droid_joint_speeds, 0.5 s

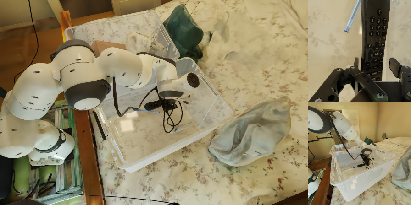R joints -1 43 8 -99 15 128 -13, 598 116 -60, -24 26 -94, -11 95 29, 62. Camera 401 -362 908, 12 45 -89, 97 -26 0

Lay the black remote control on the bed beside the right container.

[0.00, 0.01, -0.01, 0.01, 0.00, 0.00, 0.00, 0.29]
